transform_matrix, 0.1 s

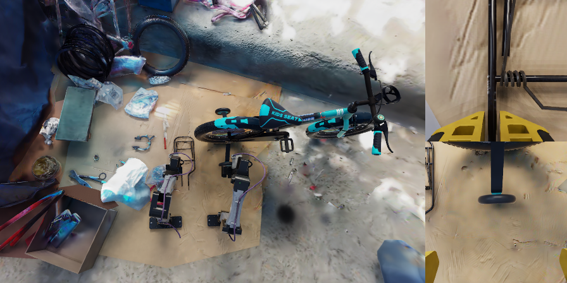R 268 -223 305, 46 2 -89, 1 -100 -1, 93. L 357 126 24, 46 3 -89, 2 -100 -2, 7. Camera -23 4 1699, 31 -8 -95, -4 -100 7
right matrix: 0.890 0.012 0.456 0.268 0.004 -1.000 0.018 -0.223 0.456 -0.015 -0.890 0.305; gripper: 0.093
left matrix: 0.887 0.024 0.462 0.357 0.011 -0.999 0.031 0.126 0.462 -0.022 -0.886 0.024; gripper: 0.007

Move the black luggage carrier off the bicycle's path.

right matrix: 0.890 0.012 0.456 0.268 0.004 -1.000 0.019 -0.223 0.456 -0.015 -0.890 0.305
left matrix: 0.861 -0.005 0.508 0.336 -0.006 -1.000 -0.001 0.114 0.508 -0.002 -0.861 0.033; gripper: 0.000
